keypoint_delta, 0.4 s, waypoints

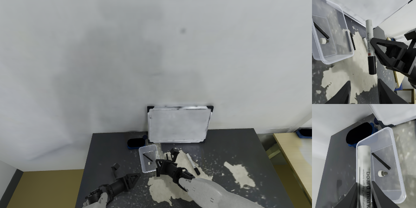R 28 863 319, -59 52 62, 73 67 14, 18. L -84 843 236, 75 34 56, 50 -85 -16, 35. Base. Camera 1001, 1 76 65, 100 -2 0

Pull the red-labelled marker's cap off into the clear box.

R496503495518502513490478507 L534511496503494498501502498 B500500500
